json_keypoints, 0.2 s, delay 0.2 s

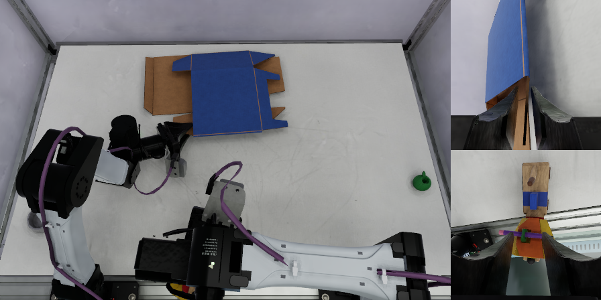R 85 42 198, 50 5 -87, -20 -96 -17, 36. L 421 104 46, 36 -91 -20, -44 2 -90, 15. Camera -25 -3 869, 42 1 -91, 0 -100 -1
{"right": {"points": [25.8, 36.6, 302.5, 90.9, 69.2, 203.1, 79.7, 15.5, 193.7]}, "left": {"points": [377.5, 213.8, 69.3, 413.0, 104.7, 29.9, 428.7, 104.1, 61.7]}}

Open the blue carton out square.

{"right": {"points": [23.8, 26.5, 308.0, 86.2, 58.6, 206.8, 75.2, 4.8, 198.2]}, "left": {"points": [373.4, 203.3, 66.4, 412.4, 95.3, 27.3, 427.8, 95.1, 59.0]}}
